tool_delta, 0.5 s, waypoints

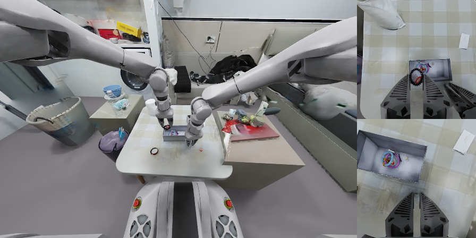R 83 578 400, -4 99 13, 97 1 25, 20. L -77 482 479, 1 99 14, 100 -1 -5, 45. Base. Camera 603, 0 66 75, 100 0 0

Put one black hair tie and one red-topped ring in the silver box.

R499501506499500501492 L513519551499499506496 B500500500
